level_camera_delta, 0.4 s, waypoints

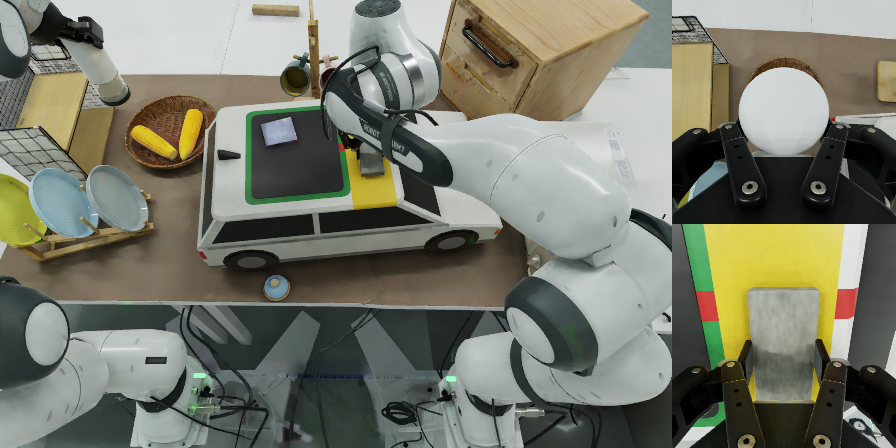R 64 723 571, 3 100 -1, 100 -3 9, 52. L -508 530 695, -2 82 57, 100 0 4, 62. Camera 979, -1 88 48, 100 2 0

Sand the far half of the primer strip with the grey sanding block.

R491509541500500503460 L500500500500500500460
